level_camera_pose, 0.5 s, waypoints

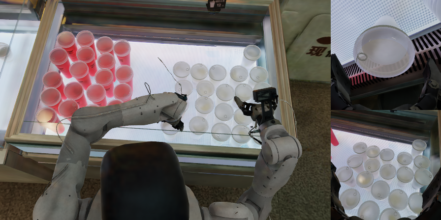R 330 881 443, -18 25 95, 98 -2 19, 126. L 40 1171 424, 3 100 5, 88 0 -48, 113. Camera 1331, 1 92 39, 100 -1 0
R582720361482525595598498519126 L510793356503600505588500452113

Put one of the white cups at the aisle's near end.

L510802355502600504588500452077
